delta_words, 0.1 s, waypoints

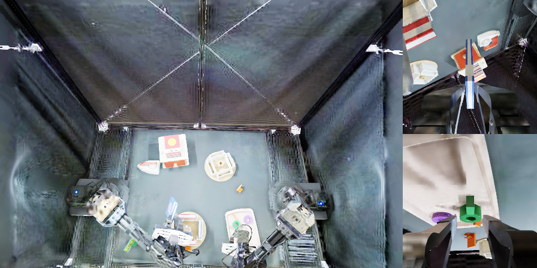R 195 1203 39, 9 77 63, -99 -1 15, 30. L -98 994 117, -14 61 78, -90 -41 16, 10. Camera 1256, 2 90 44, 100 -2 0

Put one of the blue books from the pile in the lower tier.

R up 1 ccw 1 close 1 L down 20 near 42 tipnear 6 ccw 5 tipright 8 close 10
